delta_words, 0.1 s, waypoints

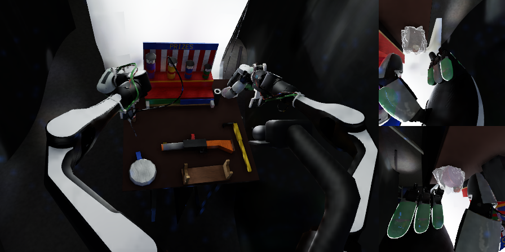R 275 766 699, -86 49 11, -24 -20 -95, 61, tips 44 114 71, 47 30 77, 21 76 6, 35 73 -11, 48 72 -25. L -129 738 627, 40 62 68, -92 25 31, 68, tips 29 -116 75, 30 -23 79, 20 -73 13, 36 -71 1, 49 -73 -16. Camera 800, 11 83 55, 99 -13 0

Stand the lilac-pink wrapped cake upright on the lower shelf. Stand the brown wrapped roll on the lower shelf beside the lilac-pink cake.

R left 1 down 7 near 1 tipaway 0 open 5t500499500i500500500 L right 3 down 17 cw 1 tipright 1 open 7t500500500i500500500
